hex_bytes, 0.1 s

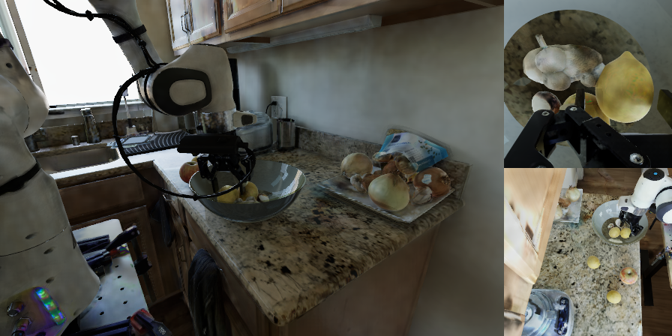R -70 287 581, 6 100 6, -95 4 30, 73. Camera 348, -1 36 93, 100 3 0

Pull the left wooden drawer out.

7FA80A7D48008008002D5
